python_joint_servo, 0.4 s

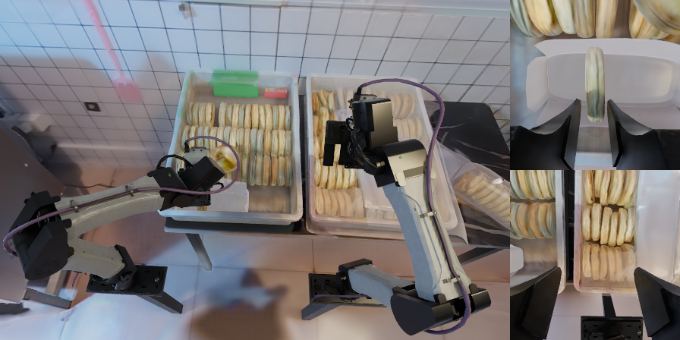R joints 18 66 84 -65 12 12, 261 -257 298, 70 0 -72, 0 -100 1, 83. L joints -50 79 52 -40 -28 -47, 228 124 101, 59 3 -81, 5 -100 0, 30. Camera -159 -44 922, 51 1 -86, 4 -100 2
right.servo_j([0.306, 1.154, 1.469, -1.141, 0.211, 0.215])
right.gripper.move(0.083)
left.servo_j([-0.877, 1.378, 0.914, -0.695, -0.490, -0.823])
left.gripper.move(0.030)

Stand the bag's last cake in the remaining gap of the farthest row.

right.gripper.move(0.084)
left.servo_j([-0.875, 1.413, 0.894, -0.651, -0.488, -0.823])
left.gripper.move(0.026)
